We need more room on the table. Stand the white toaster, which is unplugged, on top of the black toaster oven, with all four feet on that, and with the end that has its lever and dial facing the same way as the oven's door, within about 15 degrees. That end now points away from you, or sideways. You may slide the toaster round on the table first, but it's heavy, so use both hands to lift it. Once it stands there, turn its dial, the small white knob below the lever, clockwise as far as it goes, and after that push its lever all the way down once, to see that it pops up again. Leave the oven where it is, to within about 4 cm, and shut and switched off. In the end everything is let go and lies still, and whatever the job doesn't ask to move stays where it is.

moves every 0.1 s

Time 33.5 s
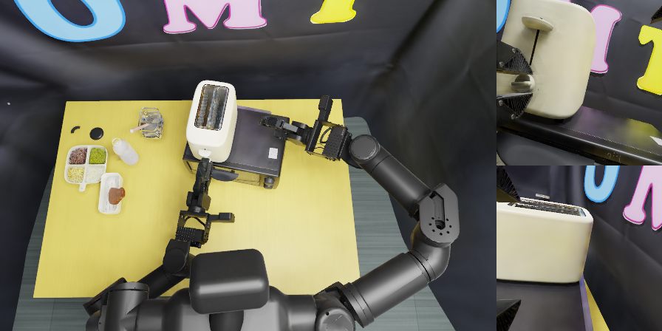C571 R512760374419542542547588504108e607707279 L469782353517498599519598499024e400781232

L501500500504500522500
L501500500504500521500
L501500500504500521500e496498506
L500500500504500522500e496498505
L500500500504500522500
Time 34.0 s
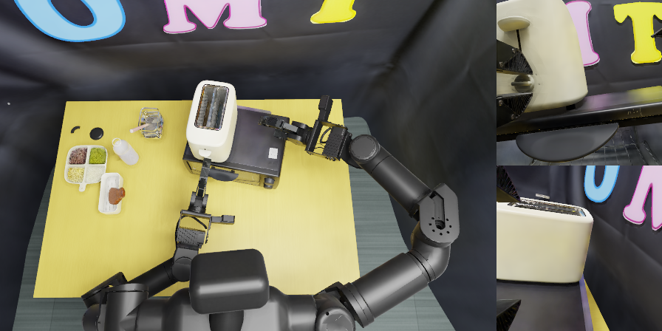C571 R512760374419542542547588504108e607707279 L469782353517499599480598505024e398780237

L500500500505500522500
L500500500505500523500
L500500500505500525500
L500500500505500526500
L500500500505500528500
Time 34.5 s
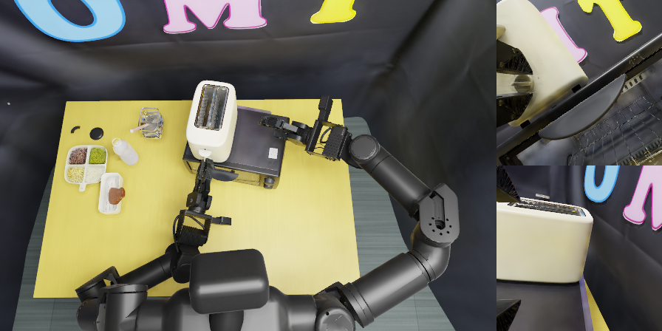C571 R512760374419542542547588504108e607707279 L469782353517498599444582511024e394777240

L500500501506500530500
L500500501506500532500
L500500501507500534500e487490506
L500500501506500533500e488490505
L500500501505499531500
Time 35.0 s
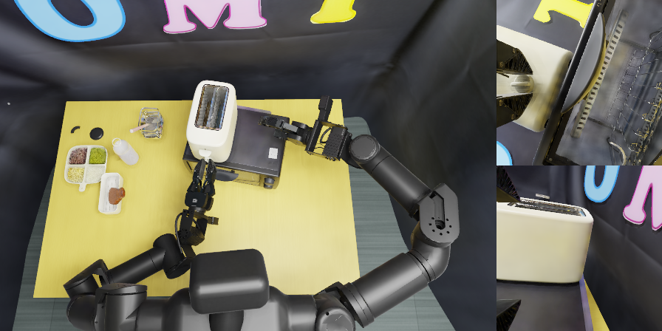C571 R512760374419542542547588504108e607707279 L469782353517498599406531517024e388772245

L500499500503500518500
L499498500501500505500
hold
hold
hold
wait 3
